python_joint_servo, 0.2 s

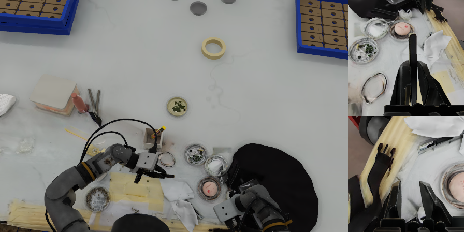R joints -14 -77 30 -2 10 -26 78, 157 -208 48, -24 38 -89, 87 49 -3, 24. L joints -60 54 -64 2 -46 10 -58, 252 1 102, -16 -84 -52, -98 18 1, 10. Camera 39 -40 1030, 42 2 -91, 11 -99 2
right.servo_j([-0.244, -1.344, 0.532, -0.027, 0.170, -0.460, 1.361])
right.gripper.move(0.024)
left.servo_j([-1.042, 0.949, -1.111, 0.035, -0.802, 0.167, -1.004])
left.gripper.move(0.010)

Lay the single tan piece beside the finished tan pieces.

right.servo_j([-0.305, -1.374, 0.616, -0.048, 0.106, -0.566, 1.340])
left.servo_j([-1.005, 0.992, -1.055, 0.008, -0.874, 0.167, -0.930])
left.gripper.move(0.004)
